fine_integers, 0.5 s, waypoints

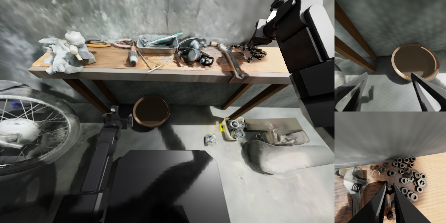R 732 -392 49, 59 -9 -80, -16 -99 -1, 16. L 477 280 -233, 86 11 -51, 2 -98 -17, 99. Base. Camera 218 21 267, 50 -2 -87, 0 -100 3
73202,-39223,4852,29320,-2459,9748,1597,47664,28034,-23349,-25932,1057,-14644,9891,0,0,0

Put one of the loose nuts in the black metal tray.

72898,-39027,4993,29357,-2377,9616,0,47662,28012,-23360,-25935,1062,-14642,9883,-1,-2,0
